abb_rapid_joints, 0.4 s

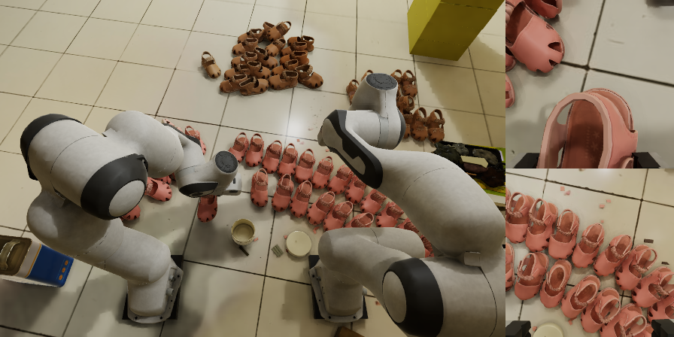R joints 1 -39 -1 -159 -1 120 44, 323 -312 322, -1 -1 -100, 3 -100 1, 78. L joints -19 -1 -17 -165 37 153 -29, 262 137 106, 8 29 -95, 8 -96 -28, 56. Camera -182 -6 1109, 48 -1 -88, 0 -100 1
T_ROB_R: MoveAbsJ [0.5,-39.3,-0.6,-159.4,-1.1,119.7,44.0], vmax, fine, tool0;
T_ROB_R: g_MoveTo 78.0;
T_ROB_L: MoveAbsJ [-18.8,-1.1,-17.0,-164.6,36.5,152.5,-29.0], vmax, fine, tool0;
T_ROB_L: g_MoveTo 56.0;

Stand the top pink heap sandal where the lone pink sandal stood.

T_ROB_L: MoveAbsJ [-19.9,7.5,-16.6,-162.1,47.2,153.6,-37.6], vmax, fine, tool0;
T_ROB_L: g_MoveTo 52.8;
